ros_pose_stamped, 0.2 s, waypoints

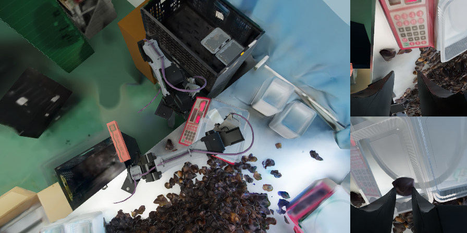R 302 96 190, 10 42 -90, 98 -22 1, 22. L 119 140 195, 41 -8 -91, 89 -17 42, 32. Camera 168 -67 1058, -9 21 -97, 91 41 0
right_pose: {position: {x: 0.3017, y: 0.0960, z: 0.1899}, orientation: {x: -0.760, y: -0.611, z: -0.176, w: 0.137}}
right_gripper: {position: 0.0218}
left_pose: {position: {x: 0.1189, y: 0.1404, z: 0.1955}, orientation: {x: 0.751, y: 0.624, z: 0.135, w: 0.167}}
left_gripper: {position: 0.0324}

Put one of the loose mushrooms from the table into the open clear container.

right_pose: {position: {x: 0.2974, y: 0.1007, z: 0.1559}, orientation: {x: -0.759, y: -0.615, z: -0.167, w: 0.132}}
right_gripper: {position: 0.0211}
left_pose: {position: {x: 0.1190, y: 0.1409, z: 0.1962}, orientation: {x: 0.751, y: 0.624, z: 0.135, w: 0.168}}
left_gripper: {position: 0.0321}
